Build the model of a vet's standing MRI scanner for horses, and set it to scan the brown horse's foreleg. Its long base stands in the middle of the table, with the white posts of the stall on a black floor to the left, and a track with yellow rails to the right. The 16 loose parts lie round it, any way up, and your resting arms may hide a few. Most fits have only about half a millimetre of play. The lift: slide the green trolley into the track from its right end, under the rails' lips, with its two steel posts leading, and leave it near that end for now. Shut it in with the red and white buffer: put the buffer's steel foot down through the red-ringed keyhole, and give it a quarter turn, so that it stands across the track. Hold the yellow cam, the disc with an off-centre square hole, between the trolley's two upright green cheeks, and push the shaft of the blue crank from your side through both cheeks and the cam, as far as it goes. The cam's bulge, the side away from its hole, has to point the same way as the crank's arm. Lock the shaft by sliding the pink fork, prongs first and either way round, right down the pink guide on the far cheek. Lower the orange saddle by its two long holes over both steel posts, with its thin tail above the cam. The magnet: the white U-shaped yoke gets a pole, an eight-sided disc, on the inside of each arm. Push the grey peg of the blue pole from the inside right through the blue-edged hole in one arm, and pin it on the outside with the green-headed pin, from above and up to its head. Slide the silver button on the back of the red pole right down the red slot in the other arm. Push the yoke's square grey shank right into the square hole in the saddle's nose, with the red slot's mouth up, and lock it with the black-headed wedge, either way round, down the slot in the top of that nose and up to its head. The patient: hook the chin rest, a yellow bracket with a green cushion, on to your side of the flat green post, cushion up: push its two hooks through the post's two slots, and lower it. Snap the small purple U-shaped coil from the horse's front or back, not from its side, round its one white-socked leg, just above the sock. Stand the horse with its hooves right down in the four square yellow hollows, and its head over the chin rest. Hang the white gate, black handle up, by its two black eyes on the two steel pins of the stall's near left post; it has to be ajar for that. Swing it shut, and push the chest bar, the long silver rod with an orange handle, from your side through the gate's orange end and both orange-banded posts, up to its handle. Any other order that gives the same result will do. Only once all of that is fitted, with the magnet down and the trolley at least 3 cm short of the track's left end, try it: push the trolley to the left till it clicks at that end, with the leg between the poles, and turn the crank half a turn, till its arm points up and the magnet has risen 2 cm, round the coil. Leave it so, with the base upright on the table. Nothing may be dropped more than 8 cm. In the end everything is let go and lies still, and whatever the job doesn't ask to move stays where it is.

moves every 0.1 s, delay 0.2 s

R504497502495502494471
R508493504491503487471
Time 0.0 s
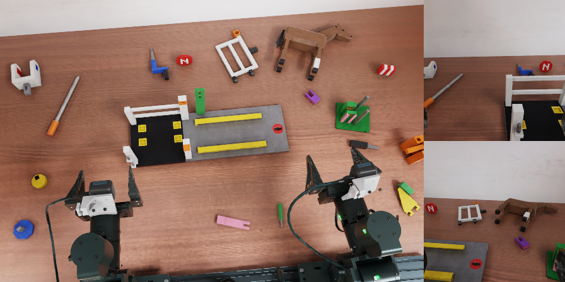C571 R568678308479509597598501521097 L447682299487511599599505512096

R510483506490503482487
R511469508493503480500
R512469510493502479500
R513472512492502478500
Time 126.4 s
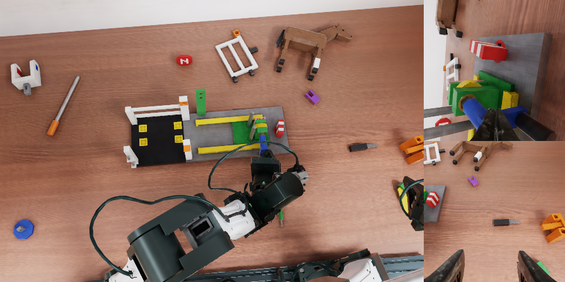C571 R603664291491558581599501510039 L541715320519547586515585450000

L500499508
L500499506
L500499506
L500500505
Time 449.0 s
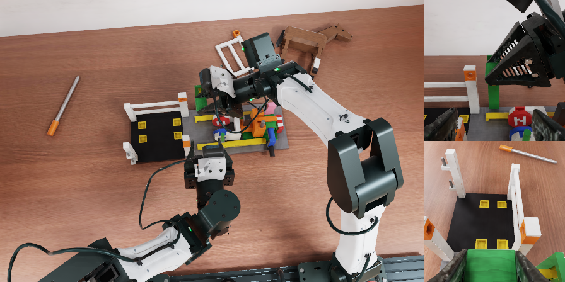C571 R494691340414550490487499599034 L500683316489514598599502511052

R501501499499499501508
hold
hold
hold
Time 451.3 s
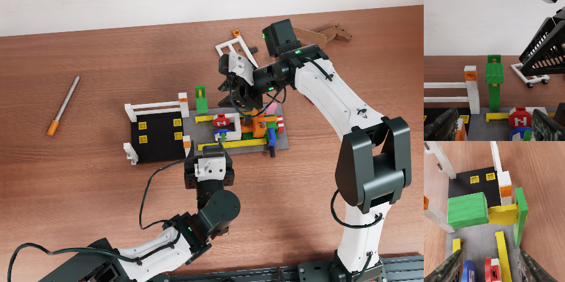C571 R508691347422562495505514599041 L500683316489514598599502511052

R525498530493523490500
R526497530493524490500
R527497530494524491500
R529497529495524491500
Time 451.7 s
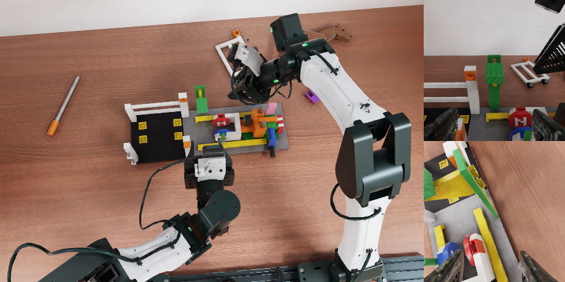C571 R516695354431572503528523593041 L500683316489514598599502511052

R530496528495525491500
R531495528495525491500
R531494528496526492500
R532494527497526492500
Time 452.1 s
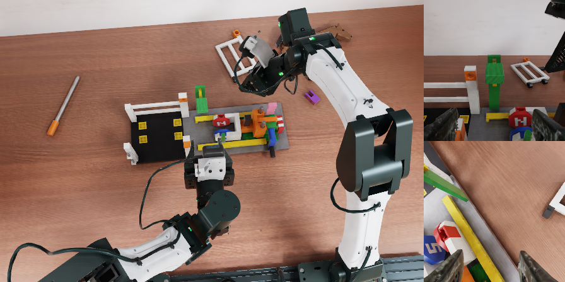C571 R525699361442581511551526582041 L500683316489514598599502511052

R533494525497526492500
R534493525498526492500
R535493525498527492500
R536492524499527493500
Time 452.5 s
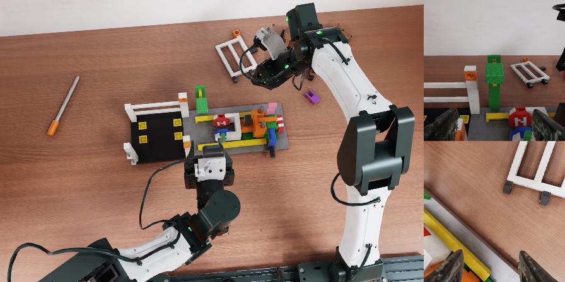C571 R534702367454587517572525565041 L500683316489514598599502511052

R537491524500527493500
R538490522500527493500
R538489521501528492500
R538489521502528492500
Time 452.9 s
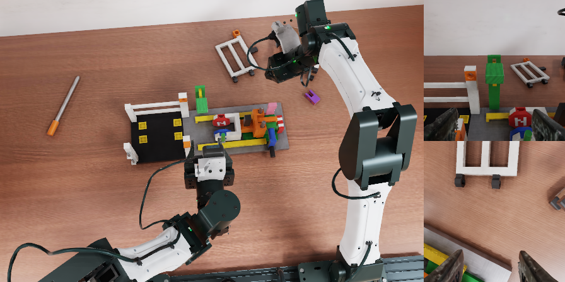C571 R545705372467592521588521543041 L500683316489514598599502511052

R539488520502528492500
R540488519503528492500
R541487518503528492500
R529486515504521495500
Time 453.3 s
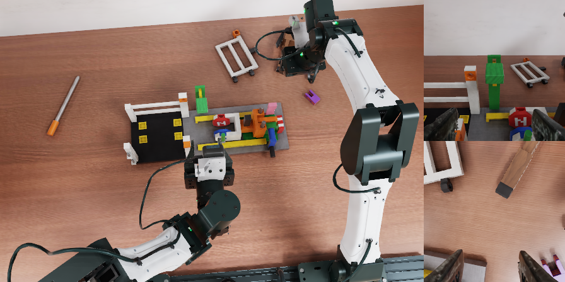C571 R556706376482595524597514519041 L500683316489514598599502511052

R527485514505519495500
R525484513506518495500
R526484513506518495500
R521484511505514496500
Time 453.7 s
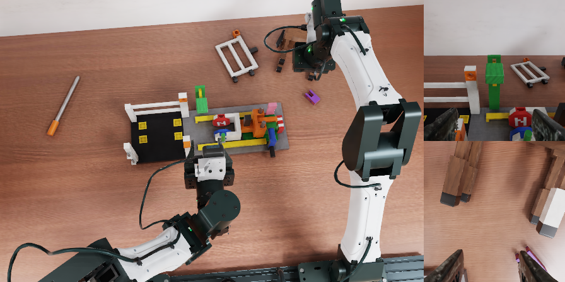C571 R565707378493597525600507499041 L500683316489514598599502511052

R518484511505512497500
R516484511506511497500
R516483511506510497500
R515483510506510497500
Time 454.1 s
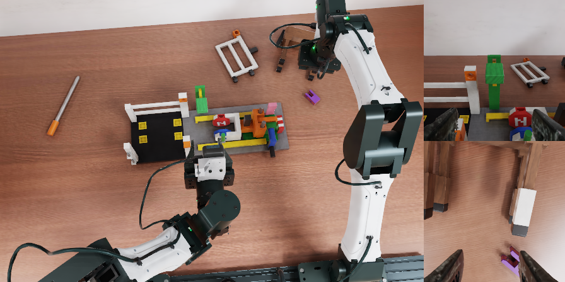C571 R570707379500597525599503487041 L500683316489514598599502511052

R515484510506509497500
R515484510506509497500
R515484510506509497500
R512484509506507498500
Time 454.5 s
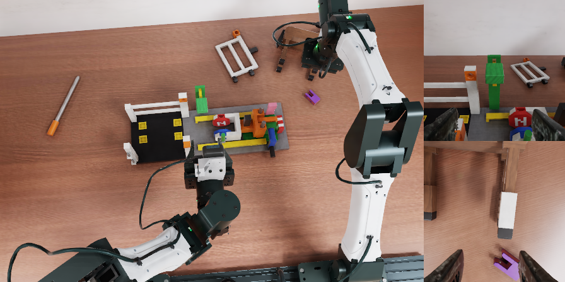C571 R573707379505597525598501479041 L500683316489514598599502511052

R508483509506505498500
R506483509506504499500
R505484508506503499500
R504484508506503499500
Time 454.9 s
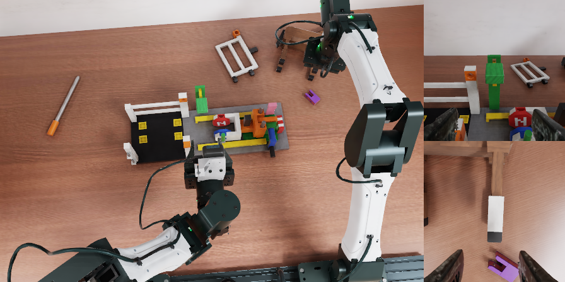C571 R576707380508596525597499475041 L500683316489514598599502511052

R504484508505502499500
R504484508505502500500
R503486507505501500500
R502492503
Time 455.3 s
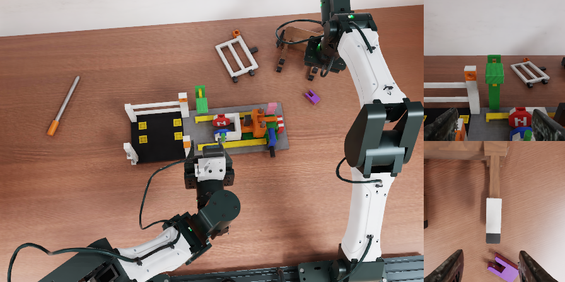C571 R576706380508596527596499474041 L500683316489514598599502511052

R500493501
R499494500
R499494500
R499494499
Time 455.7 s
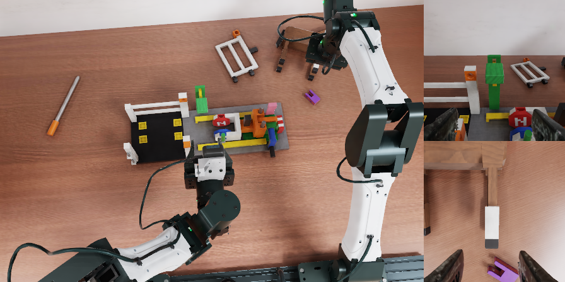C571 R577705382509595529596499473041 L500683316489514598599502511052

R499495499
R499495499
R500498498
R500501498
R500503498
R500503499
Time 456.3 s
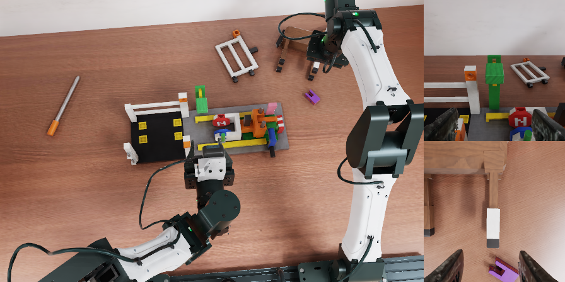C571 R577703382509595531596500473041 L500683316489514598599502511052

R499502499
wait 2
R500512504
R501522507
R502522506
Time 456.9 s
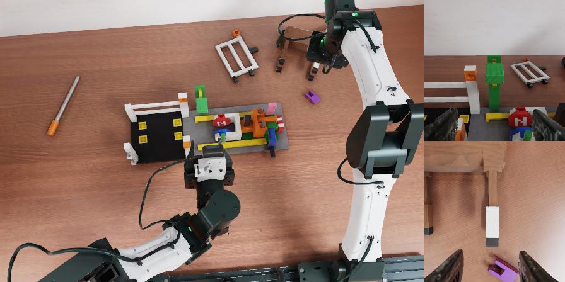C571 R577703382509595531596500473041 L500683316489514598599502511052

R502529503497499500500
R503535504496500500500
R503536502495500500500
R503539501494500500500
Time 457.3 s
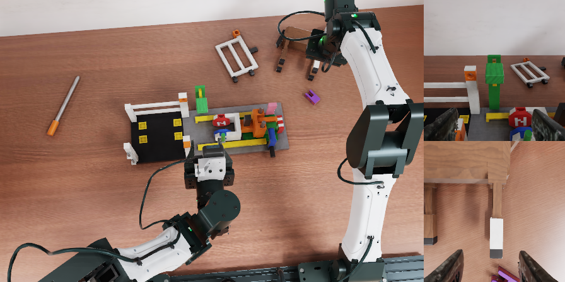C571 R577704385508593535596502473041 L500683316489514598599502511052

R503537502495500500500
R503534501495500500500
R503534500494499500500
R503533500495499500500
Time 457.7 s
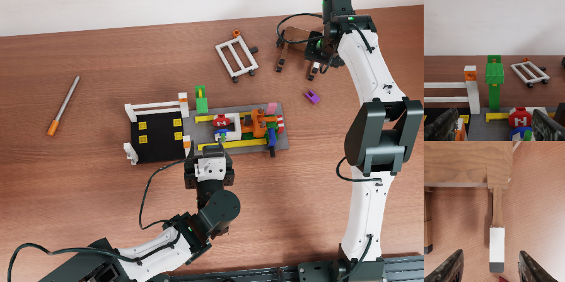C571 R577708386509593535596501472041 L500683316489514598599502511052

R503532501496499500500
R502530501496499501500
R502532499494499501500
R502532499494499501500
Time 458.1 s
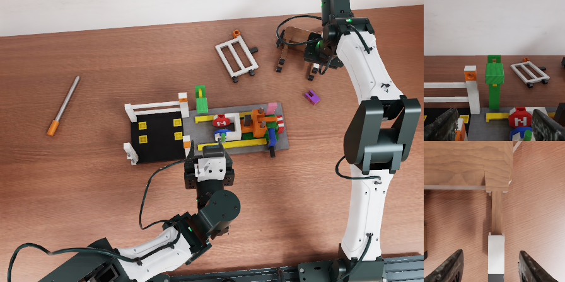C571 R578711387509593535596501472041 L500683316489514598599502511052

R501528500495499501500
R500521500497499501500
R500517501497499501487
R500518500497499501487
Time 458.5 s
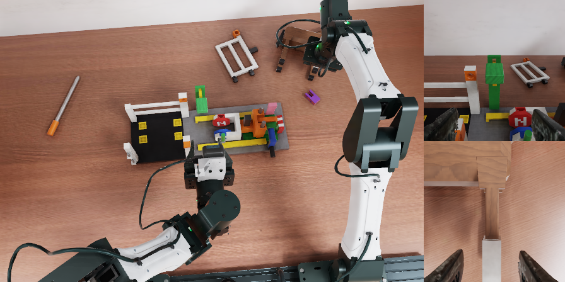C571 R578714387509594532596501472041 L500683316489514598599502511052

R500517500497499501494
R499515500
R499509501
R499502502
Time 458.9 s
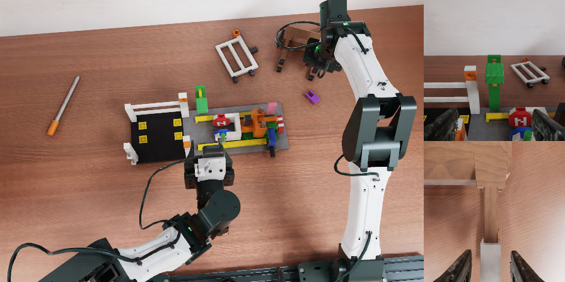C571 R578717386509595531596500472028 L500683316489514598599502511052

R500497503501500500492
R500496503501500500492
R500498502
hold
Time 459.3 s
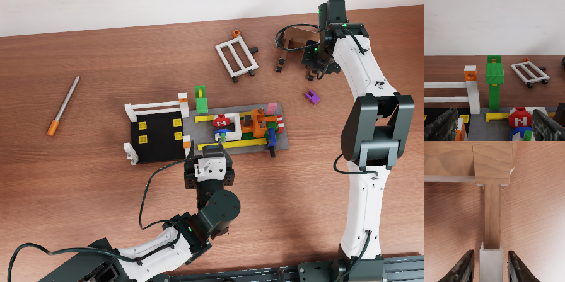C571 R578719387508595530596501473023 L500683316489514598599502511052

R500503498
R500502498
R500501498499500500479
R500501499500500500479
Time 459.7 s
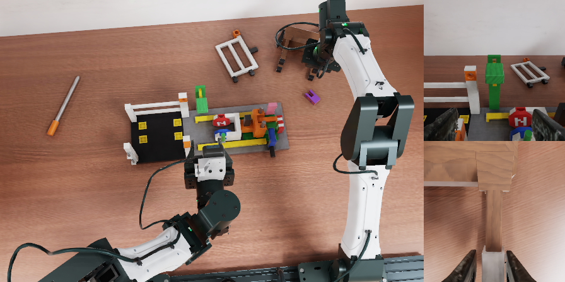C571 R578718387508595531596501473021 L500683316489514598599502511052

R500501499500500500487
R500501499500500500487
R500501499500500500487
hold
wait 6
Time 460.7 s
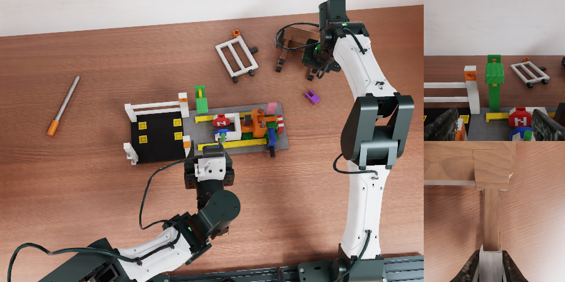C571 R578719387508595530596501473014 L500683316489514598599502511052

hold
hold
hold
R507498498499508500490
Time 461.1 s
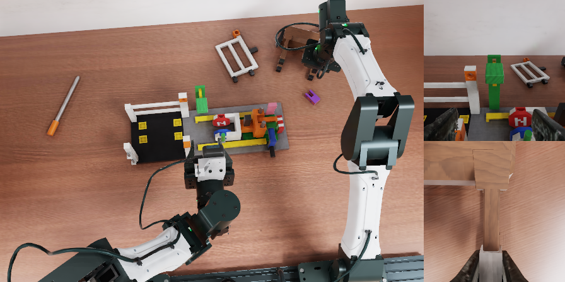C571 R578719387508595531596501473014 L500683316489514598599502511052

R514496496500515500490
R522496493500522500490
R530496490500527499490
R539496485500530498490
R545496480499532497490
R549496475499533497490
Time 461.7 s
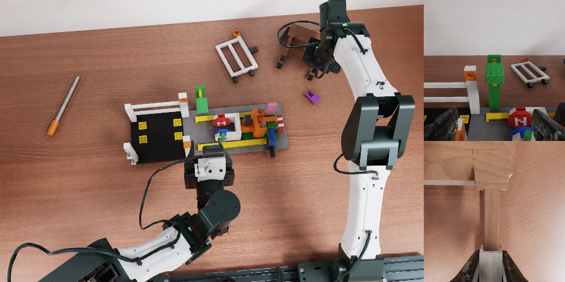C571 R580719386509595530592504460014 L500683316489514598599502511052

R548496473500532497490
R546496471500531496490
R544496470500530496490
R543496470500528496490
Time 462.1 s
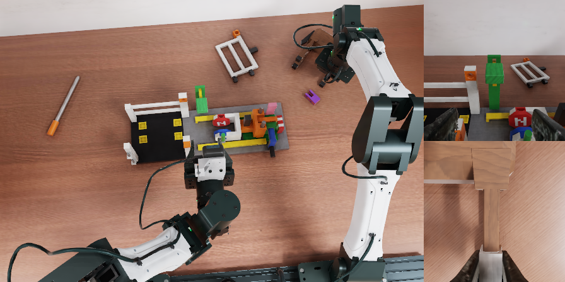C571 R590719379516596525578503438014 L500683316489514598599502511052

R500500500500500500490
R500500500500500500490
R497500506500497499490
R498500506
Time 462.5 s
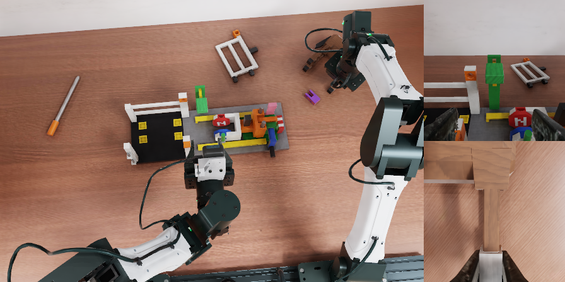C571 R595719374518596522570503429014 L500683316489514598599502511052

R498500506
R497500506501498500527
R498500506501498500527
R498500506501499500519
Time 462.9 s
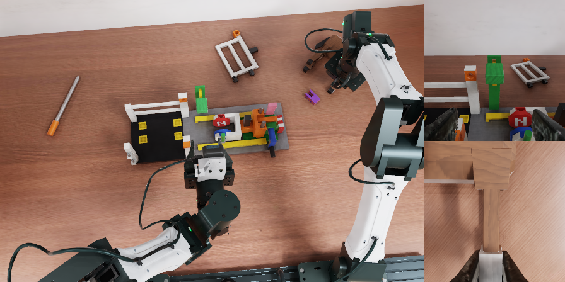C571 R595719374518596522571503429017 L500683316489514598599502511052

R498497506
R498494506
R499494504
R498496503
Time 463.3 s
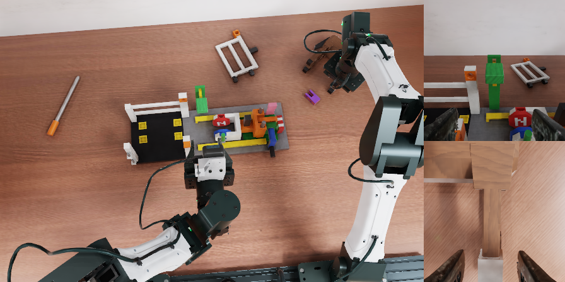C571 R595720375518596522571503430039 L500683316489514598599502511052

R499498501
R499498501
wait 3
R499498500500500497491
R498497501500500494491
R499497501500500494483
